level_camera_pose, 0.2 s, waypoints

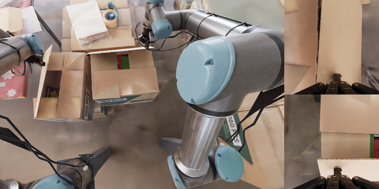R 93 740 510, 1 100 -6, -99 0 -14, 0. L -514 773 379, 19 98 0, -98 19 -4, 0. Camera 1156, 8 96 26, 100 -8 0
R523685378501600494401500486000 L371693345519598500402519496000

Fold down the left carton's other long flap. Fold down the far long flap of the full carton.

R524688375501600495401500486000 L374696345517598500402517496000
